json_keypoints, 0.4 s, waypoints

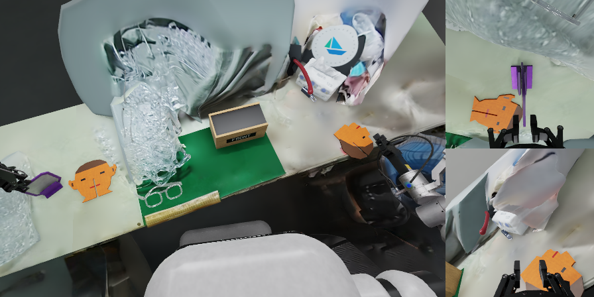R 364 -541 112, 97 10 -22, -3 -84 -54, 27. L 390 584 128, 12 -18 -98, 82 57 0, 16. Camera 119 20 844, 37 -5 -93, -15 -99 0
{"right": {"points": [247.7, -553.0, 138.4, 364.9, -520.7, 125.0, 363.5, -560.4, 99.6]}, "left": {"points": [375.9, 605.2, 245.4, 405.2, 594.4, 128.1, 375.3, 573.9, 128.2]}}

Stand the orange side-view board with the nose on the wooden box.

{"right": {"points": [211.5, -533.0, 85.6, 332.8, -521.7, 94.9, 329.3, -546.5, 56.1]}, "left": {"points": [375.8, 605.0, 245.4, 405.1, 594.4, 128.1, 375.2, 573.8, 128.1]}}
